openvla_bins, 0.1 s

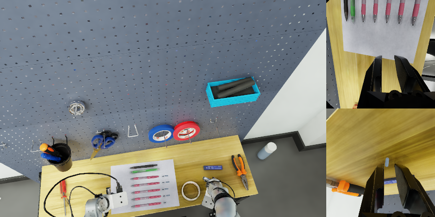R 224 335 1093, 13 15 98, -93 -32 17, 16. L -199 367 992, 19 17 97, 21 96 -21, 19. Camera 1132, 1 -49 -87

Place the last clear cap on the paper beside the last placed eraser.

128 128 129 128 128 128 53 128 128 128 128 128 128 61
